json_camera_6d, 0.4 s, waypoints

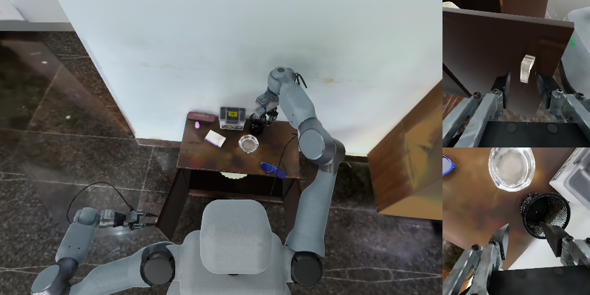R 209 -126 1310, -6 44 89, -60 -73 33, 49. L -309 343 1281, 89 13 43, 10 88 -47, 36. Camera 1207, -1 -49 -87
{"right": {"position": [0.209, -0.126, 1.310], "rotation": [-0.802, 0.513, -0.306, -0.595, -0.734, 0.328], "gripper": 0.049}, "left": {"position": [-0.309, 0.343, 1.281], "rotation": [0.436, -0.459, -0.774, 0.097, 0.879, -0.467], "gripper": 0.036}}

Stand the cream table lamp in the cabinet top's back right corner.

{"right": {"position": [0.238, -0.015, 1.241], "rotation": [-0.611, 0.543, -0.575, -0.643, -0.765, -0.040], "gripper": 0.075}, "left": {"position": [-0.309, 0.343, 1.281], "rotation": [0.436, -0.459, -0.774, 0.097, 0.879, -0.466], "gripper": 0.036}}
